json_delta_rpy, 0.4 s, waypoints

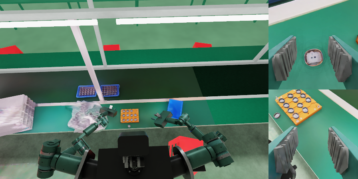R 416 -199 175, 49 54 -69, 74 -67 0, 39. L 588 198 36, 62 -26 -74, -38 -92 0, 40. Camera -137 1 1440, 56 -2 -82, -5 -100 -1

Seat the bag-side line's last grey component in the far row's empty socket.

{"right": {"position": {"x": 0.1, "y": 0.0, "z": 0.1}, "rotation": {"roll": 0.0, "pitch": 0.0, "yaw": -0.1}, "grip": 0.46}, "left": {"position": {"x": 0.9, "y": -1.2, "z": -11.0}, "rotation": {"roll": 0.1, "pitch": 0.0, "yaw": 0.0}}}
